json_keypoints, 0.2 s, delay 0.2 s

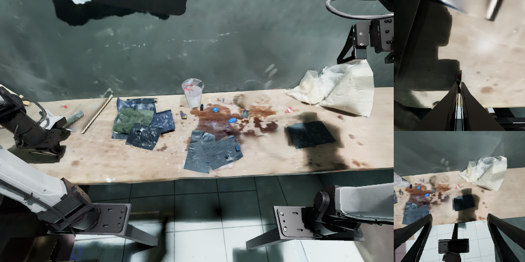R 274 -359 320, 49 -1 -87, -2 -100 0, 98. L 201 493 26, -1 -1 -100, 2 -100 1, 8. Camera -90 -9 559, 58 4 -81, 2 -100 -3
{"right": {"points": [214.9, -357.3, 424.2, 275.3, -299.5, 319.7, 272.7, -417.7, 319.8]}, "left": {"points": [202.8, 494.3, 145.9, 201.7, 479.0, 26.0, 201.1, 507.2, 25.8]}}

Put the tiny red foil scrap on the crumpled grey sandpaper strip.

{"left": {"points": [206.7, 444.9, 183.0, 204.0, 432.4, 63.2, 206.2, 455.0, 62.9]}}
